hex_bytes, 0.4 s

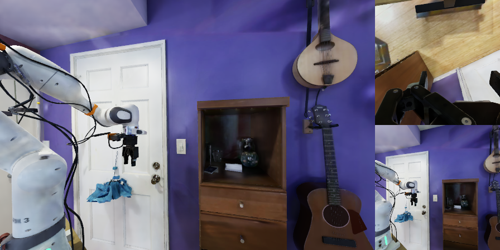R -330 230 664, 1 99 -13, -77 9 63, 88. Camera 289, 0 1 100, 100 1 0

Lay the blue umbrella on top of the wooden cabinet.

4CFC708AB70761D5B6000
